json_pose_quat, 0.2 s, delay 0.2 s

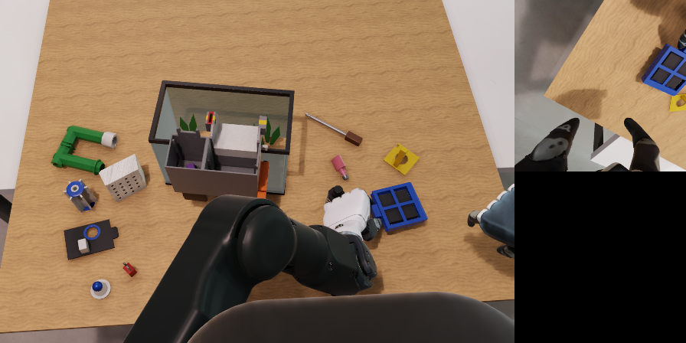R 333 -327 192, 13 -17 -98, 80 61 0, 45, tips 11 88 175, 12 148 182, -3 97 122, -22 100 124, -41 101 123. L 434 -203 54, 14 -60 -79, 97 23 0, 25, tips -10 97 175, -10 141 186, 4 98 123, 23 100 124, 41 103 123. Camera 109 34 886, 45 -2 -89, -5 -100 0
{"right": {"position": [0.333, -0.327, 0.192], "rotation": [0.098, 0.441, 0.891, -0.047], "gripper": 0.045, "thumb": [0.011, 0.088, 0.175], "index": [0.012, 0.148, 0.182], "middle": [-0.003, 0.097, 0.122], "ring": [-0.022, 0.100, 0.124], "little": [-0.041, 0.101, 0.123]}, "left": {"position": [0.434, -0.203, 0.054], "rotation": [0.256, 0.586, 0.741, -0.204], "gripper": 0.025, "thumb": [-0.010, 0.097, 0.175], "index": [-0.010, 0.141, 0.186], "middle": [0.004, 0.098, 0.123], "ring": [0.023, 0.100, 0.124], "little": [0.041, 0.103, 0.123]}}

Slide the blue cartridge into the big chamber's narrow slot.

{"right": {"rotation": [0.097, 0.441, 0.891, -0.047], "gripper": 0.050, "index": [0.012, 0.147, 0.182]}, "left": {"position": [0.436, -0.203, 0.057], "rotation": [0.258, 0.585, 0.742, -0.202], "gripper": 0.000, "index": [-0.010, 0.140, 0.186]}}
